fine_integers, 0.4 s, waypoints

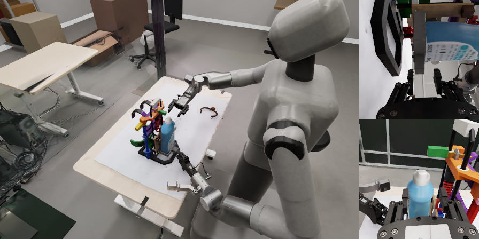R 417 2 239, 3 100 1, 99 -3 13, 44. L 345 104 62, 85 -52 0, -1 -2 100, 28. Camera 95 614 844, 32 -65 -69, -90 -44 0
41660,166,23884,-11656,-12864,-13315,4440,34547,10417,6208,14302,7803,8139,2810

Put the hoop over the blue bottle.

39558,-5748,23358,-9404,-17081,-16033,4528,34545,10415,6204,14308,7811,8134,2846
